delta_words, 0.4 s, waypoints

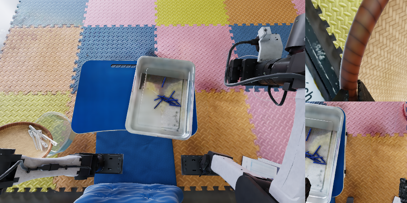R 272 418 228, -2 89 46, 100 2 0, 94. L -642 687 -40, -30 94 -14, 47 28 84, 10. Camera 736, 0 95 32, 100 0 0

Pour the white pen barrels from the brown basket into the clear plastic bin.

L right 26 up 67 away 39 tipnear 16 tipleft 21 close 10
